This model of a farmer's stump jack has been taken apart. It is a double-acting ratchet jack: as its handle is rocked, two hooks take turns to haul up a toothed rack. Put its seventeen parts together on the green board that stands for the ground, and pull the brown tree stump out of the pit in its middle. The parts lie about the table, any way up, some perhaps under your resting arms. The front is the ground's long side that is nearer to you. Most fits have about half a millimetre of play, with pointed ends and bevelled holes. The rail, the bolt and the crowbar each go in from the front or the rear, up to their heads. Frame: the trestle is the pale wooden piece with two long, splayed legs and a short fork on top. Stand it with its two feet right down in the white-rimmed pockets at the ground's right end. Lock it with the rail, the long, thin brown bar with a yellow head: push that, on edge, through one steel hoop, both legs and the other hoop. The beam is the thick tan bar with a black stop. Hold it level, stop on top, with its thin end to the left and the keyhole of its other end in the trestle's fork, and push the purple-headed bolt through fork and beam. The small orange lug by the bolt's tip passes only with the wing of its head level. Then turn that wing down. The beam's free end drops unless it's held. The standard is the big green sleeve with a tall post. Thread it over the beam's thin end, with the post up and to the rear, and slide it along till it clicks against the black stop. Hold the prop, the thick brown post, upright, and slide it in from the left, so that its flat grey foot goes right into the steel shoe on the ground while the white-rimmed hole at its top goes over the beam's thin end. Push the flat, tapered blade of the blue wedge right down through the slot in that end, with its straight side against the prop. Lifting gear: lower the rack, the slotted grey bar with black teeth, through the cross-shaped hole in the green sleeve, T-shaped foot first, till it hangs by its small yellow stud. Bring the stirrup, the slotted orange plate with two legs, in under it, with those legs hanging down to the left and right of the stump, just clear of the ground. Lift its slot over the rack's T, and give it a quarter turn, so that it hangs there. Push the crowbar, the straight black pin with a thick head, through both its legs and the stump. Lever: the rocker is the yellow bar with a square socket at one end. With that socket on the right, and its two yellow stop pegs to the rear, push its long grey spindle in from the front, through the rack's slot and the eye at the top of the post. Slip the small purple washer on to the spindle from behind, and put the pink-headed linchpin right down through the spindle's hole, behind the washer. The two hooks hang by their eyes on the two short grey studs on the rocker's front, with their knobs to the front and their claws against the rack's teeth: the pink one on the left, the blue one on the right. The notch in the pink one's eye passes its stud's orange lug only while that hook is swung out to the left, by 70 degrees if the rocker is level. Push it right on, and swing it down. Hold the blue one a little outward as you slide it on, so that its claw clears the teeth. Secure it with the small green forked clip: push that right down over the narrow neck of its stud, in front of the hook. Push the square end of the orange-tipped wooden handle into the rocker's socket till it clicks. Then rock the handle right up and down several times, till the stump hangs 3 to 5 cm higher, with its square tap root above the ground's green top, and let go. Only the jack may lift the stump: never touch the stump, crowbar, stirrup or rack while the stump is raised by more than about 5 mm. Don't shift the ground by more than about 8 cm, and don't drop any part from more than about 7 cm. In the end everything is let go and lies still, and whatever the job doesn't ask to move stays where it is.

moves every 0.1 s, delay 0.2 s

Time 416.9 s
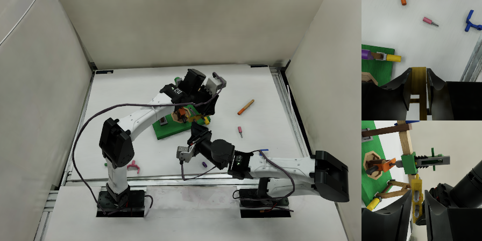C558 R504676355430512571508403524021 L529683379572564525546483413021

R496501505 L499498500
R496503508 L499498500
R495506510 L500498499
R493508510 L500498499
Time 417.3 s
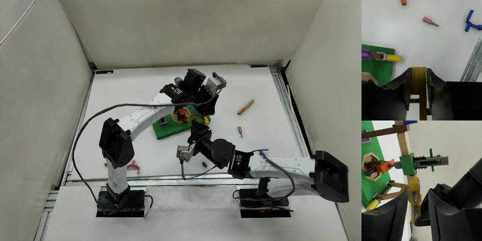C558 R504674356430509571510403523029 L529683379572564525546483413021

R492508510 L500498499
R492506510 L499498500
R492503510
R492501508
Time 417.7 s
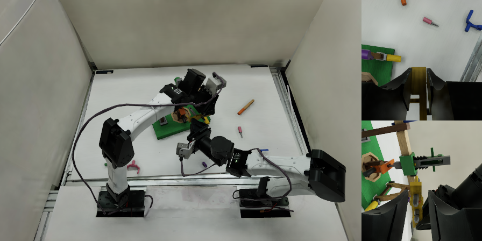C558 R503677359430511571510403524029 L529683379572564526546483413021

R492499508
R492498508501499500500
R492498509
R493497507
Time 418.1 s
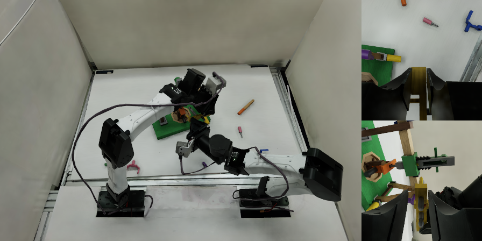C558 R502678361430511571509403524029 L529682379572564526546483413021

R493496505
R494496503
R494496503
R494496503
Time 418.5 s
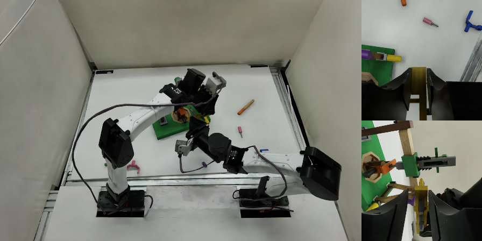C558 R502678362430512571509403525029 L529682379572564526546483413021

R495496503
R495497502
R497497501
R499498500
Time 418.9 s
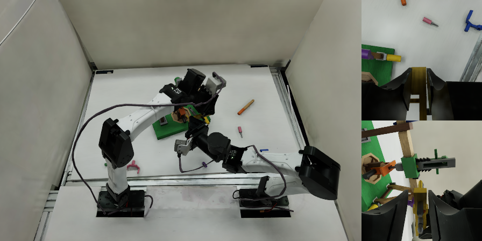C558 R501678363430511571509403524029 L529682379572564526546483413021

hold
hold
hold
hold
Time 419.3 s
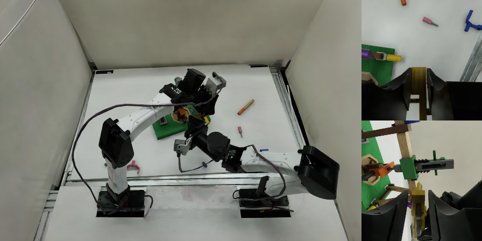C558 R501678363430511570509403523029 L529682379572564526546483413021

R500500500500500500471
R500500500500500500471
R500500500500500500481
R500500500500500500483
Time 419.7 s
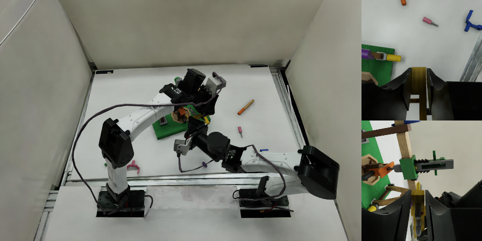C558 R501678363430511570509403523018 L529682379572564526546483413021

R500500500500500500483
R500500500500500500483
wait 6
L500500500500500500523
R501499500 L500500500500500500523
R501499500 L500500500500500500522
R501500501
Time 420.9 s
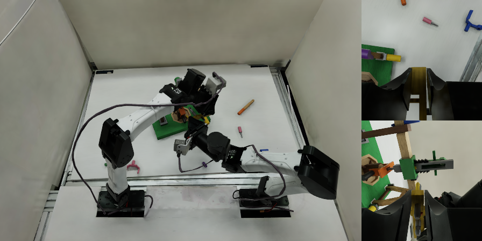C558 R501678363430511570509403523018 L529682379572564525546482413040

R501499501 L498502498499500501500
R501499500 L496505496498500502500
L491497495497500503500
L485490495497500504500
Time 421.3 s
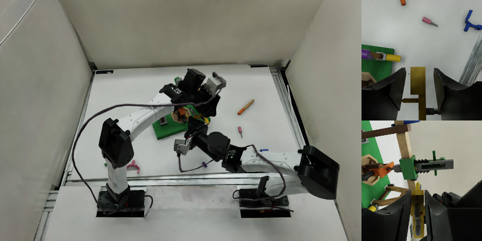C558 R501678363430511570509403523018 L529682379572564525546482413043

L480477500498497502500
L476465506501495500500
L473462512502493499500
R500499500 L467466517502490499500
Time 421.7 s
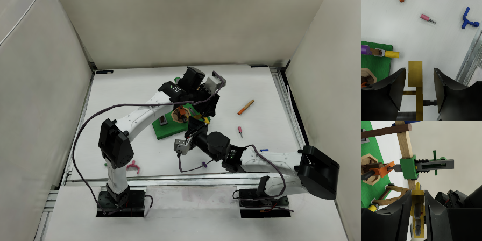C558 R501678363430511570508403524018 L527677378572565525547481414043

R499499499 L463474520502488499500
L459483522501486500500
R499499499 L468491517500488501500
R505498508501502500490 L467492517499487501500
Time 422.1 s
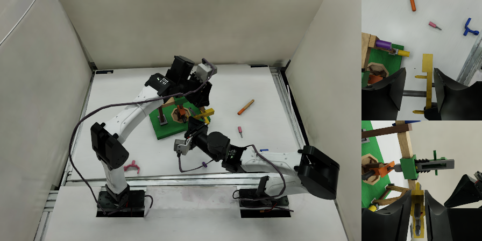C558 R501678363430511570508403524018 L518665383572561534553483417043

R511497516501504500490 L465492517499486501500
R516496521501505500490 L458488521500483500500
R513496517501504500490 L465490518500485501500
R516495520501505500490 L465488515501485500500
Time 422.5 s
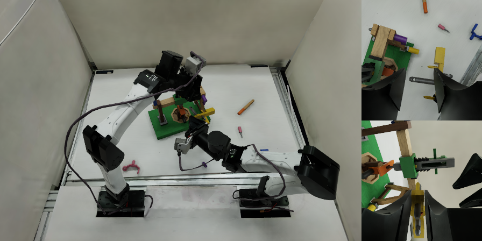C558 R503678367432511573509403523018 L509661388569559541561483422043

R520493523502506499490 L466490514500485500500
R526492530502509499490 L459489517500483500500
R533491534502511499490 L455489517500481500500
R533492532502510499490 L455491515499482501500
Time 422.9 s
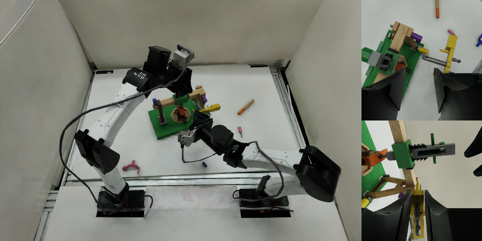C558 R510677374438511578511403523018 L500655391565556551569484429043

R533493530502510498490 L458492512498482501500
R521496519502506498490 L469498509498486501500
R522495518502506498490 L475503507496487502500
R524495519502506498490 L479507505495488502500
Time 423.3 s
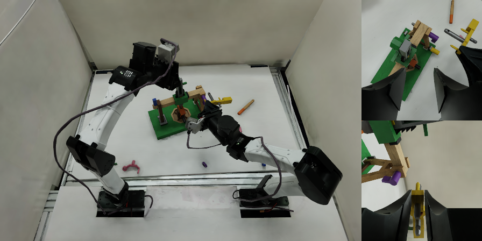C558 R521675385449510586514403520018 L488651394558555560578484439043

R532494524502508498490 L478511505493488503500
R526494519502507498490 L481509506495489503500
R526495517501506498490 L493516503493493504500
R526496516501506497490 L506523499491496505500
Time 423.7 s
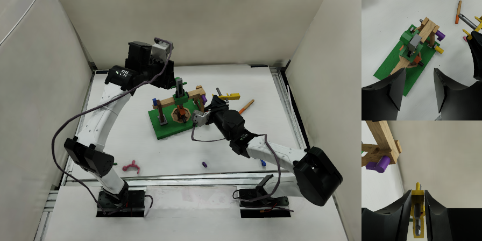C558 R531674391458509590515403517018 L484652394554557562582483445043

R534495520501508497490 L515531497489498506500
R528495516501507498490 L513530499490498506500
R528495515501506498490 L516538499488499507500
R528496514501506498490 L517542498487499508500
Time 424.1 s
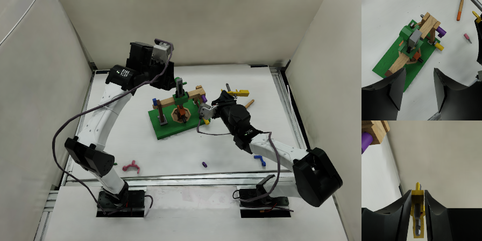C558 R541673397466509594516402515018 L487654392553561558581482445043

R535496516501507497490 L523545495486501509500
R528496513501506497490 L518538496489500508500
R528496511501506497490 L518539494489500509500
R529496510501506497490 L516540492489500510500
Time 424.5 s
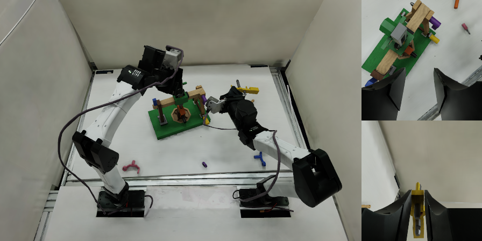C558 R552672401474509596517402513018 L494663389552569550580481443043

R537496512501508498490 L521545488487501511500
R530496510501507498490 L516540492489500510500
R530495509501507498490 L516541490489500511500
R530496508500506497490 L514540488490500512500
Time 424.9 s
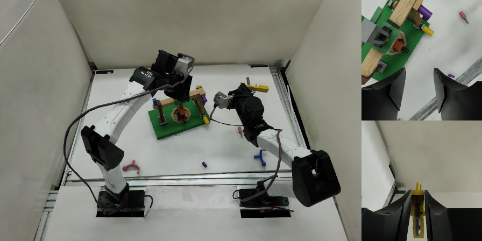C558 R562671404483508598517402511018 L501670385550576541578481440043

R538496509500508497490 L518543484489502513500
R532497507500507497490 L513538488490501511500
R531498505500507497490 L513541485490501512500
R530498504500506497490 L511541483490501513500
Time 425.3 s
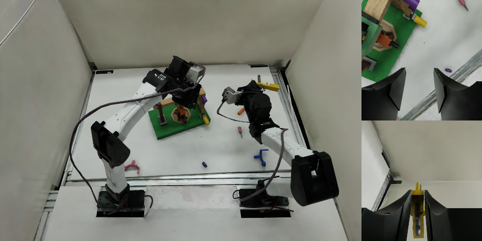C558 R574669406492508599517402509018 L508678379547582533576481438043

R538497504500508497490 L514544479490502514500
R532497504500506498490 L510538484491501513500
R526497503500505498490 L509540481491501514500
R519499502500504498490 L507539480492501515500
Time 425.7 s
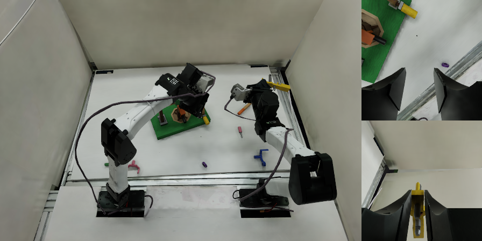C558 R585668407501507600517402507018 L513686373542587524574482435043

R520499502499504498490 L509542476492502516500
R516499502499503498490 L506537481493501514500
R511499503 L505540478493502515500
R502500503 L503539477493502516500
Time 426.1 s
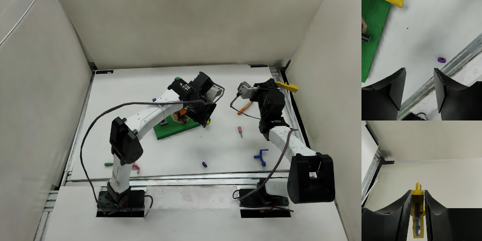C558 R591668407506507600517402506018 L518693366536592516571484432043

R499502503 L504543473492502518500
R498502503 L500537480494501516500
R498502503 L499539475494502517500
R498502503 L497538474495502518500
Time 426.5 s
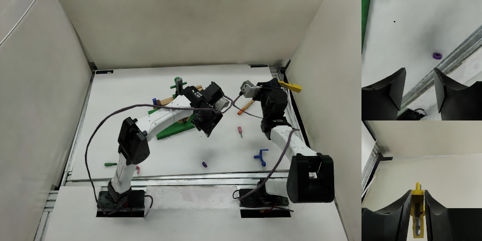C558 R592667407507507600517402506018 L522701359528595509569486429043

R499502502 L497541470494503520500
L495538478495502518500
L497539476496503517500
L497535478498503515500
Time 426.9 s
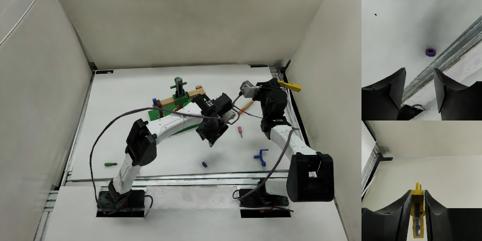C558 R592668408506508600516401507018 L525708350519598503565490425043

L498533479499503514500
L497534481499502514500
L496530486499501513500
L491528491499500512500
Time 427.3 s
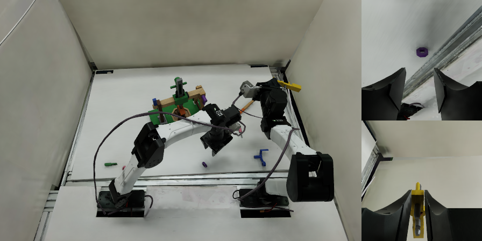C558 R592668408506508600516401507018 L528714343513599500561492421043

L487525496499499511500
L484525497500498511500
L483526496499498511500
L482528495499499512500
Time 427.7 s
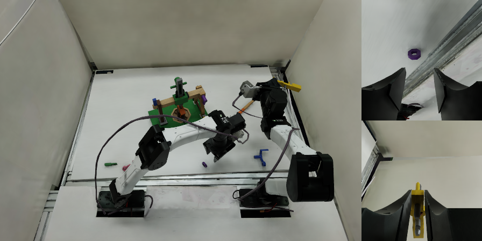C558 R592668408506508600516401507018 L529717340511599499560493420043

L483526496500499511500
L484526496500499511500
L484526496500499511500
L485523497500499510500
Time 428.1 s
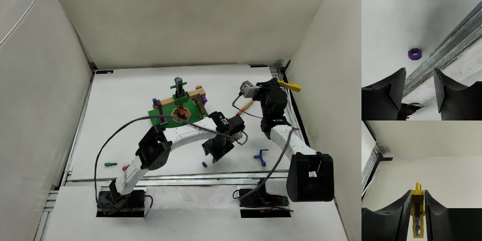C558 R592668408506508600516401507018 L527720339508600498560494420043

L486521498500498510500
L485520499500498510500
L486519499500498510500
L486519499500498510500
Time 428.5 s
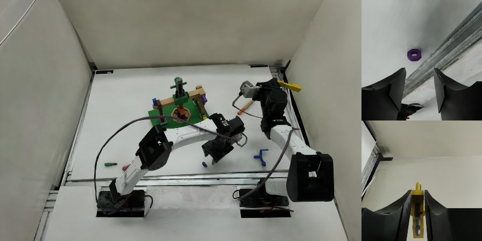C558 R592668408506508600516401507018 L527721339508600498560494420043

L486519499500498510500
L486518499500499509500
L488513498500499507500
L491505498500500504500
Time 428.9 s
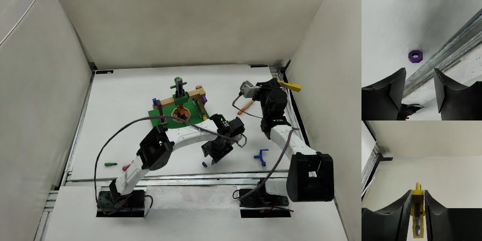C558 R592668408506508600516401507018 L526724339503600498561497421043

L497499499
L499498500
L500497500
L500497500
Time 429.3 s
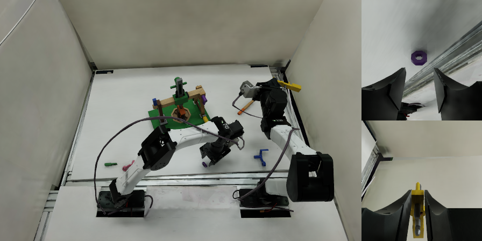C558 R592668408506508600516401507018 L524726339500600499561499421043

L500497500
L500498500
L501498500
L501498500
L501497500
L501497500
L501506500500500499508
L501513499500500498508
L500518499500499498505
L504517501501499496500
L508509503502499494500
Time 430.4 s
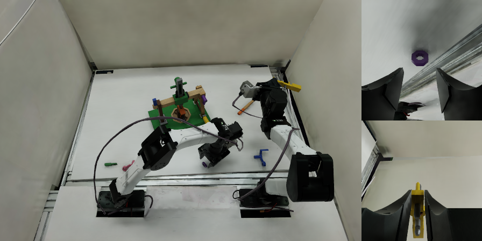C558 R592668408506508600516401507018 L521730338496600497561500421050

L509505503502499494500
L507503502502499495500
L506502501501499496500
L504502500501499497500
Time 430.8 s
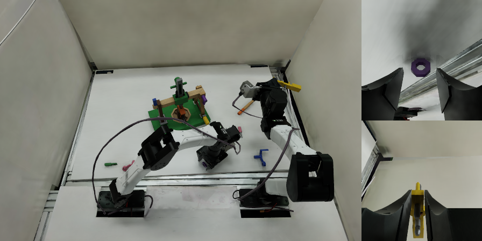C558 R592668408506508600516401507018 L521734337497600497561500421050

L504502500501499497500
L504502500
L505500500501499497500
L506497501501499497500
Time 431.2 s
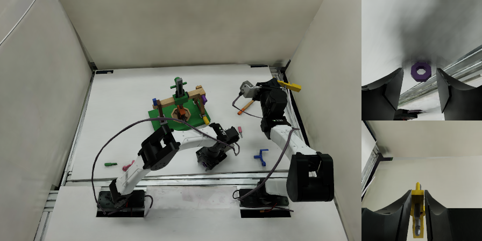C558 R592668408506508600516401507018 L520736337496600497561500421050

L507496501501499496500
L506496501501499497500
L506496501501499497500
L505496501501500497500
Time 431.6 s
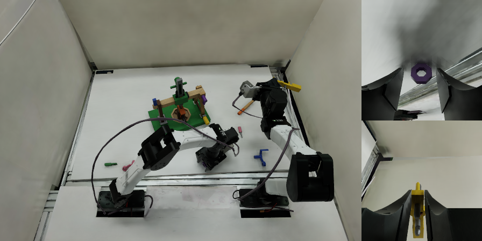C558 R592668408506508600516401507018 L520737337496600497561500421050

L505496501
L504496500
L502497500
hold
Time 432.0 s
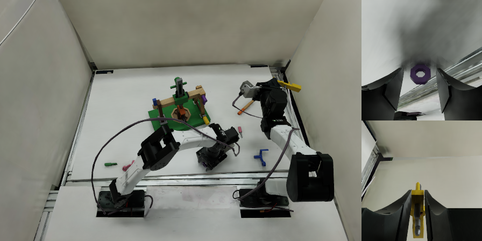C558 R592668408506508600516401507018 L521736337499600498562499421050

hold
hold
hold
L500500500500500500460
L500500500500500500460
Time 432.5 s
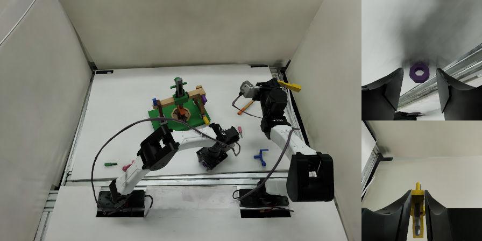C558 R592668408506508600516401507018 L521736337499600499562499421050

L500500500500500500461
L500500500500500500473
L497499499499500501473
L494499497499500503473
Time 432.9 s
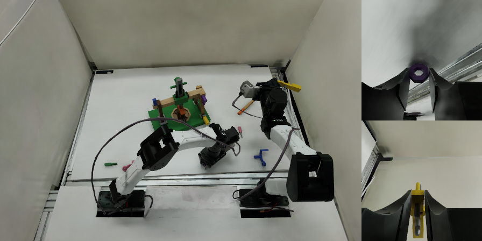C558 R592668408506508600516401507018 L521736337499600498562499421028

L498490498499499501490
L502481499499499499490
L506468503500495492490
L510455508501492485490
L502454509501488479490
L491461510500485478490
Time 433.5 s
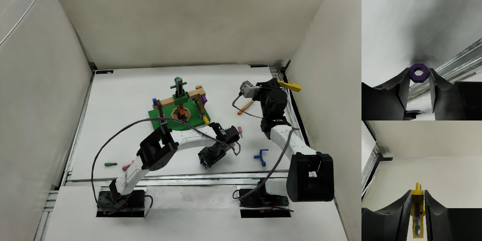C558 R592668408506508600516401507018 L522731337503600498563497422028

L482474511499483478490
L485481512499483477490
L489483512501484476490
L492480512502485474490
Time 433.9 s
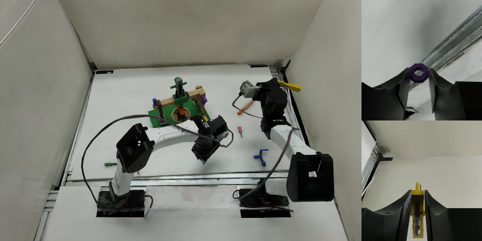C558 R592668408506508600516401507018 L515719338522597501572484432028

L493477513504486473490
L493475514505486472490
L492475515506486472490
L492474515506487473490
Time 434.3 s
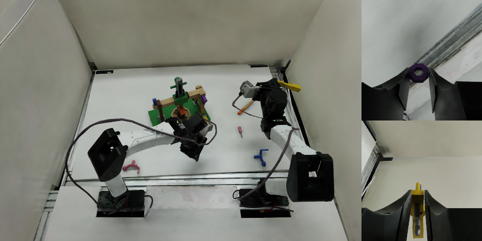C558 R592668408506508600516401507018 L507714339542590509576470443028

R499499501 L491474515508488473490
R498499501500499499490 L490473516509489473490
R484499495501494498490 L489473515510490474490
R470499490502489497490 L489472515511491476490
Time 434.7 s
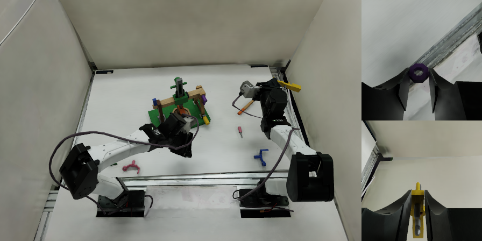C558 R592668408506508600516401507018 L500708341559578522575456451028

R468500488502489497490 L495476514509493481490
R459499483502486496490 L496479512509495483490
R457496480503485496490 L496481512509496484490
R454497477504484496490 L492483511509495484490
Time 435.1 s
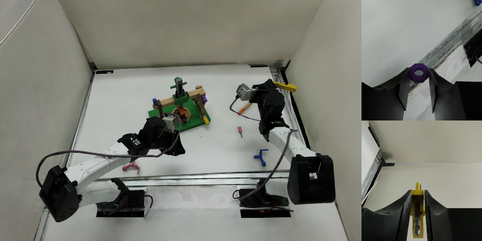C558 R585669406498508600513401508018 L495701342570563534570447453028

R463499481503487497490 L495484511508497487490
R464500481503488497490 L496481511509497487490
R463500481503488497490 L494480511510497488490
R456501478503487496490 L489481510512496487490
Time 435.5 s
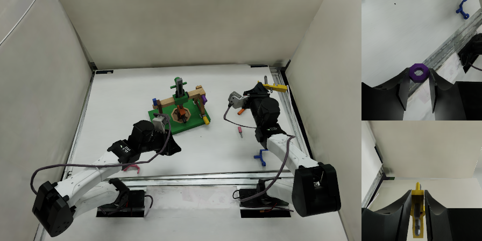C558 R573668401485505599510401506018 L491698344575551542566442452028

R466499482503490497490 L493482509510498489490
R467498483504491498490 L493481509511498489490
R468499483504492498490 L493480510512499489490
R460501480504490498490 L488480510513498489490
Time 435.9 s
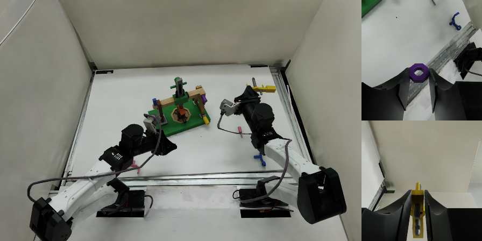C558 R561668396472503596507400505018 L486693344578539550562441449028

R471500483503493498490 L492484508511499491490
R473498485503495499490 L493479508513500491490
R472498486503496499490 L492479507514500492490
R463499484504494499490 L487481509515499492490
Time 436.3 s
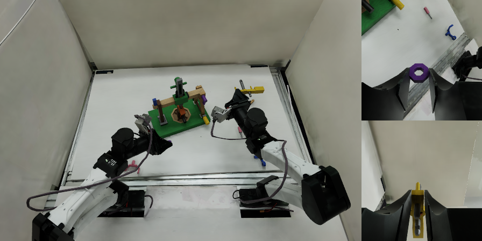C558 R549668391462502592506400504018 L482689345579527556559440445028

R470501487503495499490 L490482508513499494490
R472504490502496498490 L491479507515500494490
R471506491501497498490 L490478506517501495490
R462505489501496498490 L485476507520500495490
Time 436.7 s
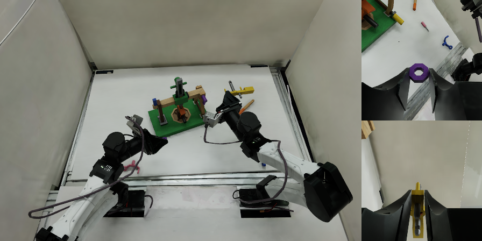C558 R538667387454498589506400501018 L478685347578516561557442442028

R468503491501497499490 L488478507517500497490
R469498493502498499490 L492480505516501498490
R468492495503499501490 L495482503514502500490
R460489494504498501490 L493484504514501500490
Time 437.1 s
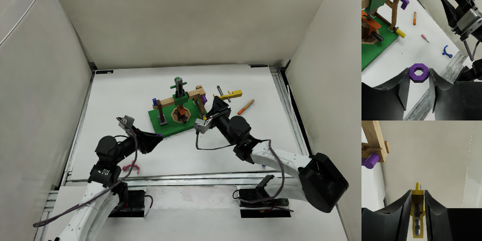C558 R526671384448502585502400503018 L473680348577504564556447437028

R467491494503498501490 L493486505512500501490
R468493495502499500490 L493487505512500501490
R468493496502499501490 L493487505513500501490
R460492495502499501490 L491486505514499501490
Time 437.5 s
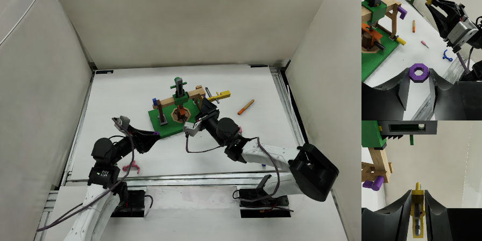C558 R514671381444501583502400502018 L471677348576498564555451433028

R466495495 L492488505512499501490
R466495495502498500490 L492487505512500501490
R466494496502498500490 L491486505513499502490
R459494496502497500490 L489486506513499503490
